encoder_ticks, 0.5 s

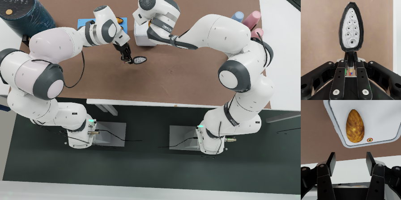R joints -1 18 44 -103 -45 129 -103, 586 -20 198, 47 -8 -88, 19 98 2, 57. L joints -2 0 -30 -134 -33 120 81, 360 106 81, -34 -35 -87, -93 3 36, 15. Camera -142 -28 1145, 24 1 -97, 4 -100 0
2037,2249,2543,873,1541,3513,874,57,2028,2047,1711,526,1669,3416,2970,15

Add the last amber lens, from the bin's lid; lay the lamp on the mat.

2035,2294,2544,877,1503,3548,829,57,2028,2047,1711,526,1669,3416,2970,0
